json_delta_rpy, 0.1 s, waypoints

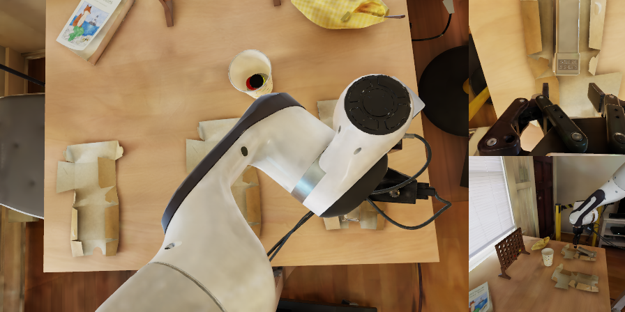R 566 -243 78, 0 1 -100, 3 100 1, 56. Camera 459 -200 848, 12 24 -96, 2 -97 -24

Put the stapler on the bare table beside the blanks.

{"arm": {"position": {"x": -24.1, "y": 7.3, "z": 6.1}, "rotation": {"roll": -0.4, "pitch": 0.1, "yaw": -0.5}}}
